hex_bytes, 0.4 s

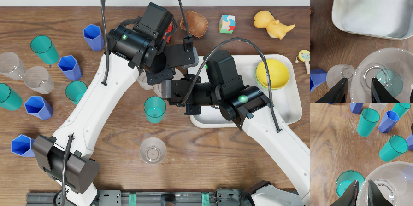R 35 664 246, -80 57 17, 1 -28 96, 12. L 42 641 314, 40 89 22, 20 14 -97, 25. Camera 906, 1 95 32, 100 -1 0

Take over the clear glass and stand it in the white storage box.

800800800800800800FFF7437C6644861852801B85
